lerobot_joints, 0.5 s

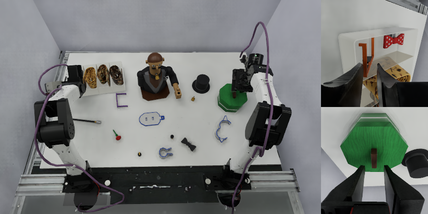R joints -13 103 86 -43 -4 -6, 412 -394 124, 49 -6 -87, 10 100 -1, 36. L joints 7 106 67 -13 -31 -92, 462 421 76, 47 58 -66, 75 12 65, 21. Camera -170 17 962, 50 -3 -87, -2 -100 3
{"right_j1.pos": -13.2, "right_j2.pos": 102.9, "right_j3.pos": 85.7, "right_j4.pos": -43.1, "right_j5.pos": -3.7, "right_j6.pos": -6.4, "right_grip.pos": 39, "left_j1.pos": 6.9, "left_j2.pos": 105.6, "left_j3.pos": 67.4, "left_j4.pos": -12.5, "left_j5.pos": -30.8, "left_j6.pos": -92.3, "left_grip.pos": 23}

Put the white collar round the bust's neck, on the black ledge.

{"right_j1.pos": -13.2, "right_j2.pos": 102.9, "right_j3.pos": 85.7, "right_j4.pos": -43.1, "right_j5.pos": -3.7, "right_j6.pos": -6.4, "right_grip.pos": 39, "left_j1.pos": 6.9, "left_j2.pos": 100.9, "left_j3.pos": 78.3, "left_j4.pos": -26.5, "left_j5.pos": -31.0, "left_j6.pos": -92.2, "left_grip.pos": 24}
